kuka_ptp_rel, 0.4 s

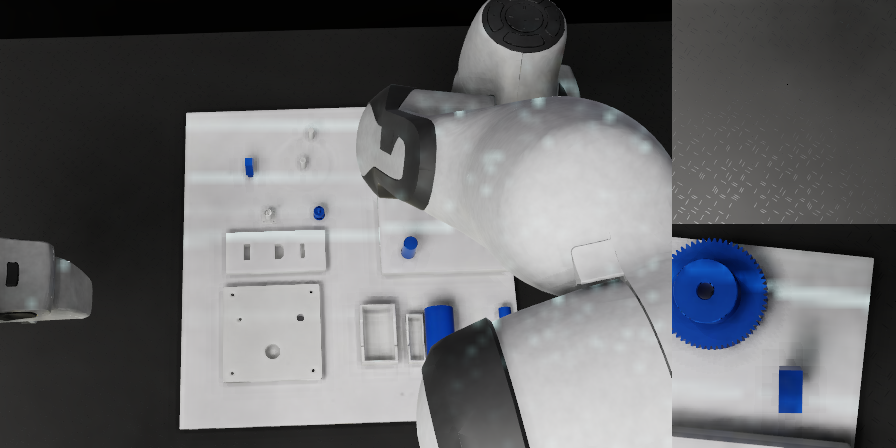R joints 30 27 -23 -128 21 151 31, 538 -203 78, 0 -1 -100, 9 -100 1, 30. L joints -7 -5 16 -162 3 157 51, 369 298 132, 1 -1 -100, 0 -100 1, 33. Camera 147 -23 1006, 32 -2 -95, -6 -100 0

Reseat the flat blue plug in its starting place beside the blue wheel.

R: PTP_REL {A1 -0.17, A2 -0.19, A3 0.08, A4 -0.12, A5 -0.15, A6 0.03, A7 0.04}
R: GRIP(29.7)
L: PTP_REL {A1 -0.04, A2 0.07, A3 0.00, A4 0.00, A5 0.00, A6 0.04, A7 -0.02}
L: GRIP(33.2)
